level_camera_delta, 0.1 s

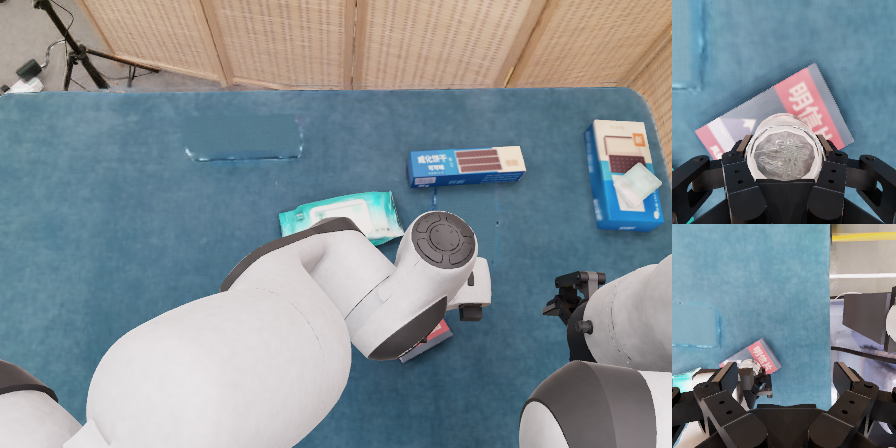R 245 564 70, 0 100 2, -6 2 -100, 85. L 125 821 172, 3 100 -2, -2 -2 -100, 53. Camera 880, 0 93 37, 100 0 0

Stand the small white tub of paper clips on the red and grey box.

L498496509502500503461
